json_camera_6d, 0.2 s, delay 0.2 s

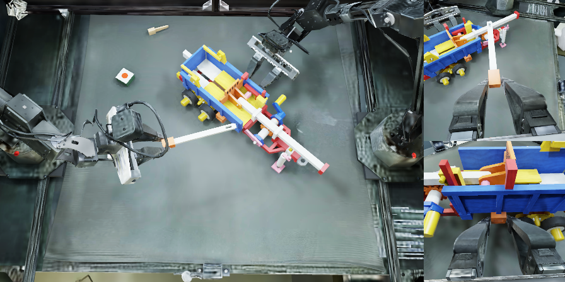R 102 -141 1041, -62 77 16, -73 -64 23, 24. L -102 7 835, 81 -3 58, 28 90 -34, 18. Camera 993, 0 -35 -93
{"right": {"position": [0.102, -0.141, 1.041], "rotation": [-0.275, -0.025, -0.961, -0.734, -0.640, 0.226], "gripper": 0.024}, "left": {"position": [-0.102, 0.007, 0.835], "rotation": [0.514, -0.438, -0.737, 0.275, 0.899, -0.342], "gripper": 0.018}}

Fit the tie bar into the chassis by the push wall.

{"right": {"position": [0.102, -0.141, 1.041], "rotation": [-0.276, -0.026, -0.961, -0.734, -0.639, 0.228], "gripper": 0.000}, "left": {"position": [-0.106, 0.033, 0.887], "rotation": [0.445, -0.550, -0.706, 0.555, 0.789, -0.265], "gripper": 0.000}}
